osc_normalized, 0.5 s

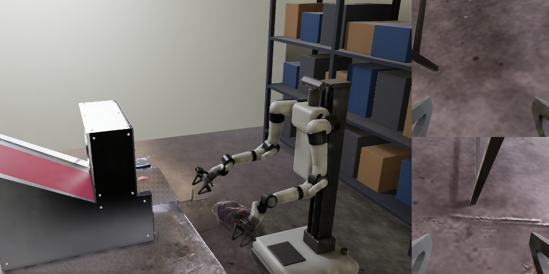R 592 -272 -195, 75 -11 -65, 4 -98 20, 89. L 584 281 -206, 72 14 -68, -1 -98 -21, 89. Base. Camera 1278 1711 891, -33 -88 -34, -94 35 0

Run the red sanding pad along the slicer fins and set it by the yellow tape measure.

[-0.016, 0.012, 0.055, -0.001, -0.011, 0.008, -0.98, 0.018, -0.020, 0.251, -0.038, -0.027, 0.007, -0.25, 0.000, 0.000, -0.001]
